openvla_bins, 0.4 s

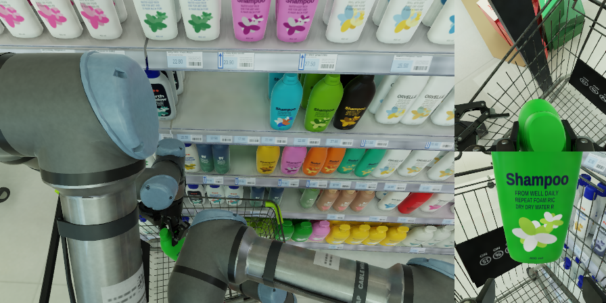R -99 365 1042, -74 -3 68, 46 -76 46, 87. L -174 261 942, -10 87 48, -80 -36 48, 44. Camera 749, -2 -52 -85

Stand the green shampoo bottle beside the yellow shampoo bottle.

113 120 129 127 128 127 255 128 128 128 128 128 128 14
